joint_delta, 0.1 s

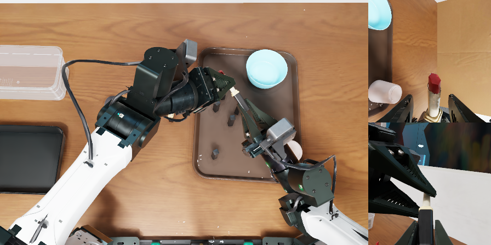R joints 27 66 9 75 -10 -4, 282 -80 287, 77 57 31, 56 -82 13, 14. L joints -32 80 66 -12 33 -64, 320 -42 304, 39 -84 -39, -3 -43 90, 30. Camera 26 42 908, 34 0 -94, 0 -100 0

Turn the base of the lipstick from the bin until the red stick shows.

R509499498499516087486 L500500500500500500501
